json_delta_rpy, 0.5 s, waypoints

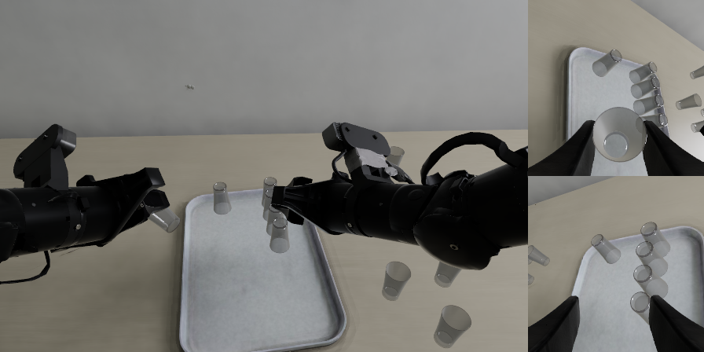R 364 -60 129, 65 55 -52, 29 -82 -50, 50. L 331 129 156, 71 -39 -58, 2 -82 58, 32. Camera 6 -21 462, 78 1 -63, 0 -100 -2

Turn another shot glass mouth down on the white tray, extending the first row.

{"right": {"position": {"x": -8.5, "y": 21.6, "z": 20.1}, "rotation": {"roll": 21.4, "pitch": 11.9, "yaw": -4.2}, "grip": 0.51}, "left": {"position": {"x": 16.2, "y": -50.0, "z": 7.0}, "rotation": {"roll": -20.3, "pitch": 5.4, "yaw": 4.1}, "grip": 0.29}}
